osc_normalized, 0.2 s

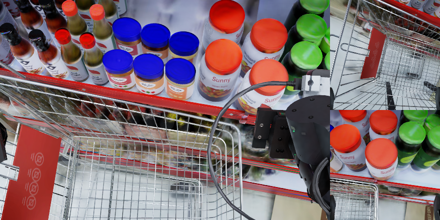R 242 -221 244, 74 -20 -65, -25 -97 2, 97. L 274 276 292, 44 -2 -90, 1 -100 2, 98. Camera 58 26 802, 38 -7 -92, -19 -98 0

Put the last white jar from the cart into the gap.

[0.002, 0.001, 0.008, 0.001, -0.010, -0.002, -0.99, 0.000, 0.000, 0.000, 0.000, 0.000, 0.000, -1.00]
